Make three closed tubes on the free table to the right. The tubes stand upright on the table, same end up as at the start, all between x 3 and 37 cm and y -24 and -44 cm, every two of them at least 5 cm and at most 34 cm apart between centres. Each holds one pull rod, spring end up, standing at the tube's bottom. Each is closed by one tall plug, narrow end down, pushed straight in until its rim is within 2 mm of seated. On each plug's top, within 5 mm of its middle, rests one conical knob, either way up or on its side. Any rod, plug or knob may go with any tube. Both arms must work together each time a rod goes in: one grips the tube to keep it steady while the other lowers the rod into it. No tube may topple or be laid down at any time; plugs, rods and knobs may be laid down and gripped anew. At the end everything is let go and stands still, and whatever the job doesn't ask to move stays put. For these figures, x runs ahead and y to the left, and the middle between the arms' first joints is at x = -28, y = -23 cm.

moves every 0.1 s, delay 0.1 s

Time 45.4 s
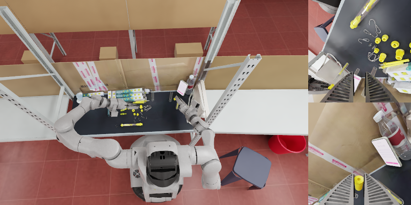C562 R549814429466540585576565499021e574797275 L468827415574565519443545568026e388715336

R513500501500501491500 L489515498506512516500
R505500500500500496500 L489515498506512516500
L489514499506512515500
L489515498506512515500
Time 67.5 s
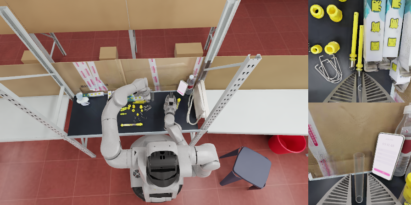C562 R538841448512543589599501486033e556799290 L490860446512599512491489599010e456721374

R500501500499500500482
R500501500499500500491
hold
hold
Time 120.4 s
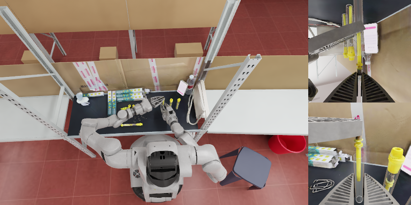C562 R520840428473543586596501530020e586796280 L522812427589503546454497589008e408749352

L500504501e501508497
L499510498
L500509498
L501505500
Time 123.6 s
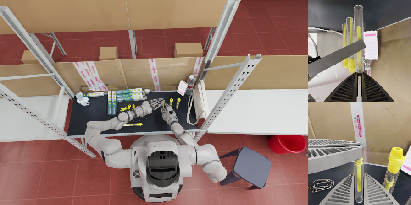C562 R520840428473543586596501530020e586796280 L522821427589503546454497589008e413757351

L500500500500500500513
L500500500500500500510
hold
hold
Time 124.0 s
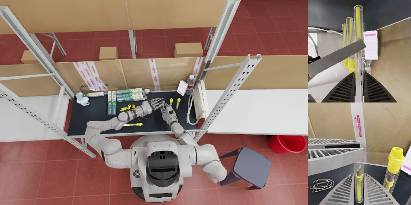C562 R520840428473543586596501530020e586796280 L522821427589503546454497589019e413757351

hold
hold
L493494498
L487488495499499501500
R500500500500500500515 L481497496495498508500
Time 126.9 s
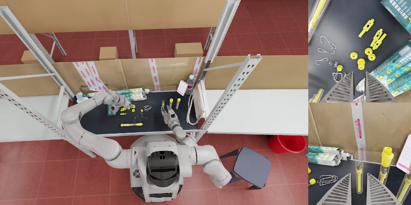C562 R523837420473543586596501530033e590792273 L456844428532590529432501573025e395712346

L497506501
L499506500
L501506500
L501506502
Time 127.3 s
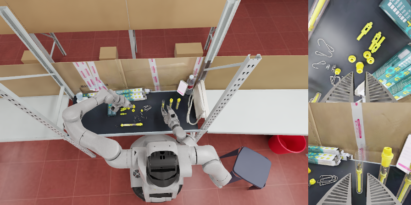C562 R523837420473543586596501530033e590792273 L455846428531591528431501573025e397712348

L501506503
L501505502
L500503501
L499502501
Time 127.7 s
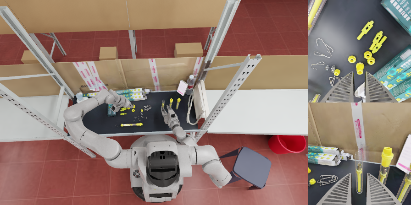C562 R523837420473543586596501530033e590792273 L455848429531591528431501573025e398713350

hold
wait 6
L503507502
L505513505
L507516504
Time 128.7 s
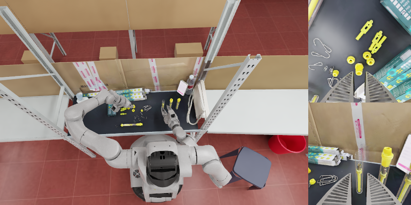C562 R523837420473543586596501530033e590792273 L456850430530591529431500573025e398714351

L506515503
L505513502
L505510502
L503506501
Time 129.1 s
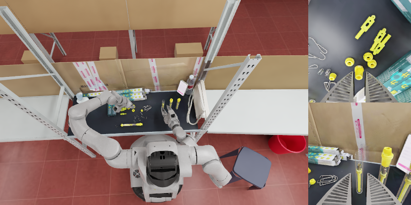C562 R523837420473543586596501530033e590792273 L457855431530591528431500573025e401717354

L502502500
L501500500500500500484
L501500500501500500484
L500500500500500500492
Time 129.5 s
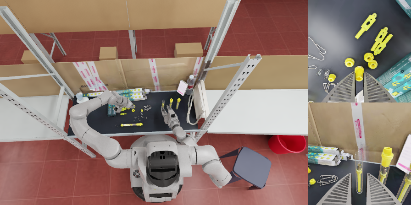C562 R523837420473543586596501530033e590792273 L458856432530591529431500573017e402718354

L500500499500500500495
L500500499500500500495
L500500499500501500495
R499498500499500504500 L499489500500500500505
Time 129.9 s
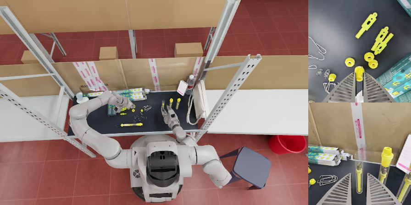C562 R523837420473543586596501530033e590792273 L458856431531591529431500573015e402718354

R497496499499500507500 L500479500
R494491498498499513500 L505469499499497494500
R492488497497499517500 L510465498498494488500
R495491498499500511500 L505478498498495491500
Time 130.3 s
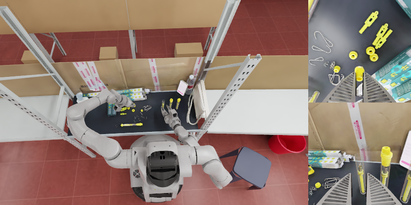C562 R522835419467542584594514530033e590792271 L460848431535589528430505571015e399715351

R493492498499500512505 L507483499498494490500
R492490498497499517505 L514481497497492485500
R493488498497499519500 L515480495496491482500
R492488498497500519500 L513481494496491482500
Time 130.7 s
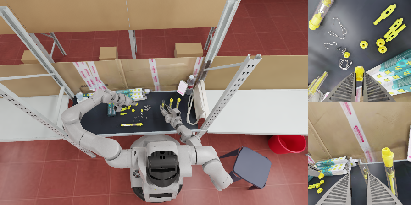C562 R519830419458538582589534530036e589791269 L464839430548583530425520563015e394714346

R492488498497500519500 L513481495496491482500
R492487499497500519500 L513481495496491482500
R492487500497500519500 L514481494496490482500e488511483
R492486500497499520500 L514481494496490482500e489511483
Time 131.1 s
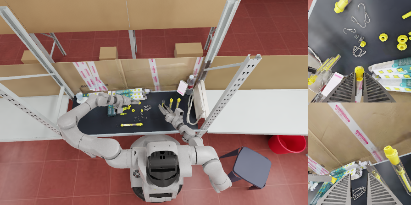C562 R516825418448530580576558528037e587791268 L471831429563570533426542552015e390717339

R493486501497499520500 L513485491495491482500
R493487501497500519500e484504500 L513483492496491482500
R492487501497500519500e482505501 L514481494496491482500
R490487501496499520500 L514482493496491482500
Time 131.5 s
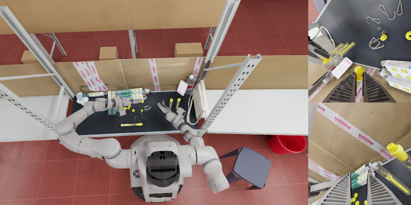C562 R513819418441519578557578524037e583793268 L477823427575553540433563540015e387720334

R491488502496499519500 L513483493496491482500
R491486503497499519500 L513482493496491482500
R490486503498499519500 L513482493496491483500
R490486504497500519500 L514482492495491483500
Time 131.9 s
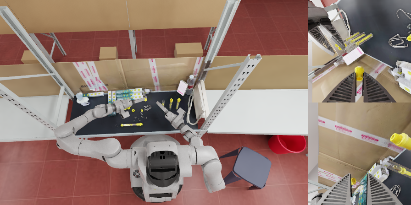C562 R510814418436507577533592519037e578794269 L483814425580535548447580530015e386724330

R490486504497499519500 L514482492495491482500
R489487504498499518500 L513484493496491483500
R491492503499499512500 L509491495498494489500
R489491502498499513500 L509490495498495490500
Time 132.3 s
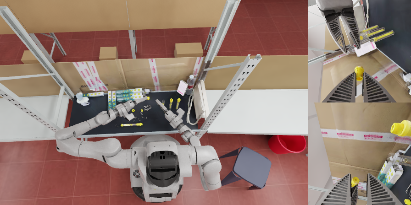C562 R507810419436495577510598515037e573795271 L488807424580519556464591520015e385728328

R488488503497499517500 L511486495497494487500
R488489503498499515500 L509490495497496490500
R491492502499499511500 L505496496499498495500
R492493502499499509500 L503497498500498497500
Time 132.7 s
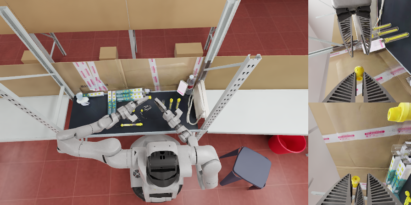C562 R505807420438486577491599511037e569796273 L491803423579510561476596516015e385730328

R492493501499498508500 L503498498499498497500
R493494501500499505500 L503498498
R493495500500499504500e492501503 L502499499
R493495501500499505500
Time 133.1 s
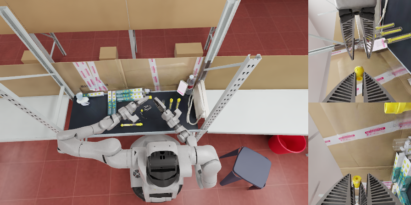C562 R503805421438483577483598509037e567797274 L492802422578508562478596515015e385731328

R496495501500499504500
R499496501
R499497501
R499498501
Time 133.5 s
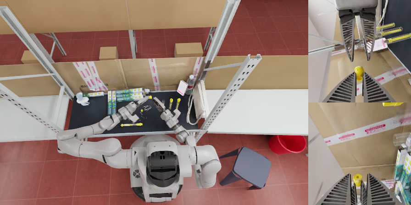C562 R502805420438481576479597508037e565797275 L492802422578508563478597515015e385731328

R499498501
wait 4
R496498503
R492497506500501499500
R489497508
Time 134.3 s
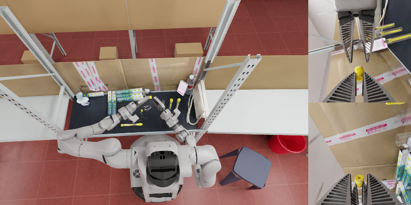C562 R501804421439480576479597508037e564797276 L492802422578508563478597515015e385731328

R489497508
R491498508
R492500506
R495501504500501499479
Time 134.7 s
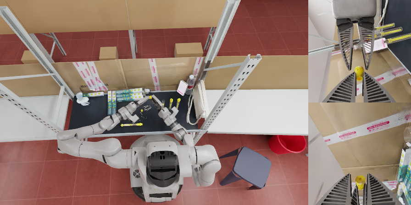C562 R498802424439480577479597508037e562797277 L492802422578508563478597515015e385731328

R498502502500501499479
R499502500500500499489
R499501500500500499495
R499501500500500500495
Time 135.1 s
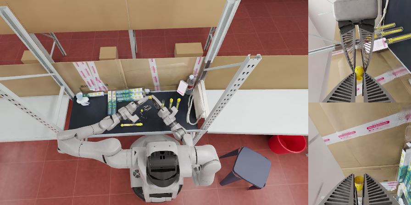C562 R497802425439480577479597508021e561797278 L492802422578507563479597515015e385731328

R499501500500500500495
R499501500500500500505 L499501500500500500514
L499500500500500500513
L500500499500500500509
hold
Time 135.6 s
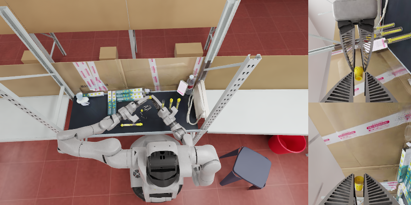C562 R497802425439480577479597508021e561797278 L492802422578508563479597515026e385731328

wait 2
R507502501500500498500 L491499498
R514503503500501496500 L482497496
R518505503499502489500 L481505496500503508500
R516507501498503484500 L483513497500505515500
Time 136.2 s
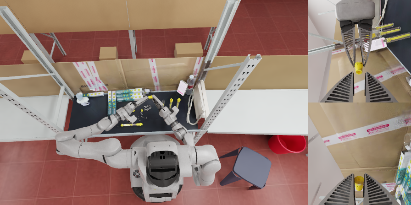C562 R500803426439483577484598509021e563798278 L488803421578509562477596514026e384730325

R517508500498503481500 L488515500500505519500
R517508500498503480500 L492516501500505519500
R517507501499504480500 L495515500500506518500
R517506500499504481500 L495516499499506518500
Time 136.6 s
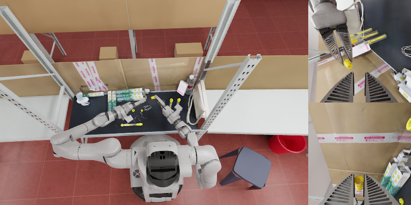C562 R505806426440500580510599508021e567797274 L483810420577530556455588515026e383724321

R517507500498504481500 L496516499499506519500
R517507501498503480500 L496516499500506519500
R517506501498503480500 L497515499500506518500
R515506500499503480500e502500499 L497516499500507518500
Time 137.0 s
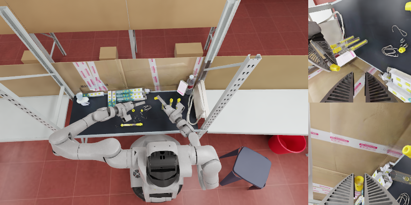C562 R511809428446517583538592505021e570796272 L481819419570552550434573517026e383720322

R513506499499503480500e501500500 L497516499500507519500
R510507498498502481500 L497517499500507519500
R511506499498502481500 L498516499500507518500
R511505500498502480500 L498517499500507519500
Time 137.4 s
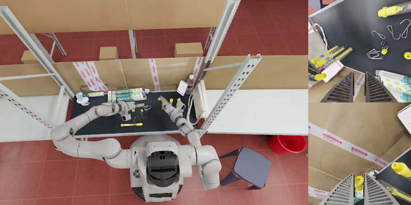C562 R518812428458532585562578502021e572796273 L478827418558569543419554521026e384718327

R511504500498502482500 L498517499500507519500
R510503501499502483500 L499516499499507519500
R507502501499501488500 L498516499499506518500
R504501500500501492500 L498516500500507518500
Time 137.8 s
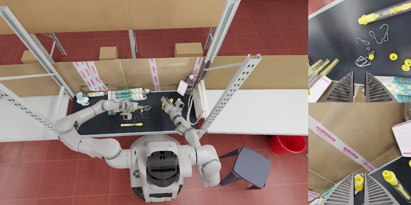C562 R522814429470542586579561498021e573797276 L476834417540584537409532527026e389716337

R502501500500500496500 L498518499499507519500e526495534
L498519498499507519500
L501516502500505514500
L502515502500504509500
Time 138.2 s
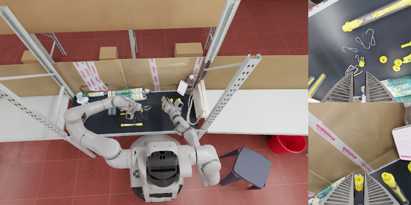C562 R523814429472543586582557498021e573797277 L474842417521592533406509534026e398716349

L501514501500503507500
L500512501499502505500
L500510501499501504500
L500508500
